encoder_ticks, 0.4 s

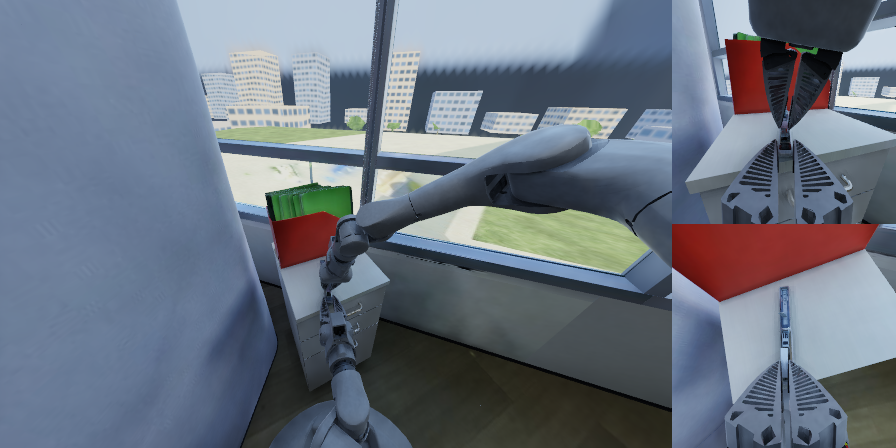R joints 51 -19 -127 -100 159 -6 -41, 527 50 51, 29 20 -94, 16 -97 -15, 10. L joints 74 -6 33 -87 10 -11 43, 497 45 14, 96 18 -20, 18 -98 0, 26. Base. Camera 50 25 637, 84 0 -54, 0 -100 1
2628,1832,601,915,3855,1981,1579,10,2884,1983,2418,1059,2156,1920,2538,26,0,0,2048

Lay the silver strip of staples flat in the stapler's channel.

2610,1810,616,918,3841,1965,1579,7,2884,1983,2418,1059,2156,1920,2538,15,0,0,2048
